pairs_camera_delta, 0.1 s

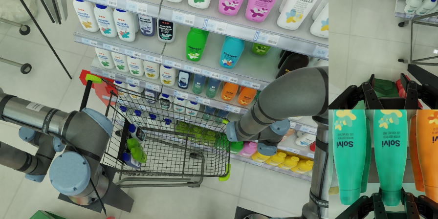R 497 -92 1254, 30 -81 51, -95 -28 12, 39. L -596 207 1498, 0 35 94, 99 13 -5, 62. Camera 1022, 0 -38 -92

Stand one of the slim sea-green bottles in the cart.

R: position x=-8 y=+22 z=-18 rotation rx=-0.1 ry=+0.0 rz=+0.0 grip=-38 | L: position x=+0 y=+0 z=+0
